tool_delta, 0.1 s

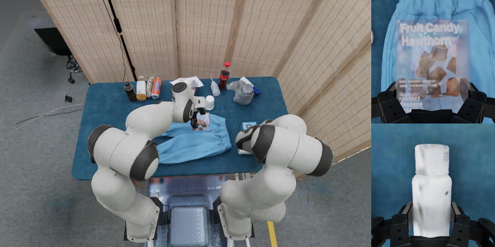R 398 1182 435, 0 100 0, 1 0 -100, 46. L 53 1048 565, 26 97 1, 2 0 -100, 71. Camera 1216, -1 89 46, 100 1 0

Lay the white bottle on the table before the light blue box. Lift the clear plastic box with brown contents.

R499498500500500499460 L500500500500500500460
